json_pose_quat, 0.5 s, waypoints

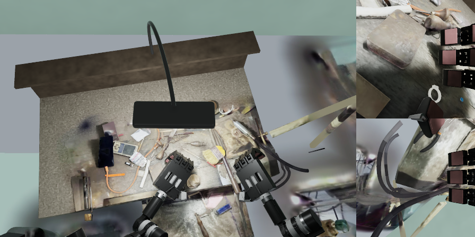R 429 -291 79, 30 52 -80, 93 -36 11, 62, tips -25 91 162, -21 154 180, -26 178 157, -24 197 129. L 442 33 12, 13 -75 -65, -98 -18 1, 46, tips -23 -98 157, -22 -141 156, -35 -166 136, -34 -182 107. Camera 42 24 1452, 43 1 -90, 1 -100 -1
{"right": {"position": [0.429, -0.291, 0.079], "rotation": [0.133, -0.774, -0.550, -0.285], "gripper": 0.062, "thumb": [-0.025, 0.091, 0.162], "index": [-0.021, 0.154, 0.180], "middle": [-0.026, 0.178, 0.157], "ring": [-0.024, 0.197, 0.129]}, "left": {"position": [0.442, 0.033, 0.012], "rotation": [0.270, 0.700, -0.579, 0.319], "gripper": 0.046, "thumb": [-0.023, -0.098, 0.157], "index": [-0.022, -0.141, 0.156], "middle": [-0.035, -0.166, 0.136], "ring": [-0.034, -0.182, 0.107]}}

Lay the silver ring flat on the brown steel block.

{"right": {"position": [0.429, -0.291, 0.080], "ring": [-0.025, 0.197, 0.129]}, "left": {"position": [0.442, 0.032, 0.010], "rotation": [0.270, 0.699, -0.580, 0.319], "gripper": 0.045, "thumb": [-0.022, -0.098, 0.157], "index": [-0.020, -0.140, 0.155]}}
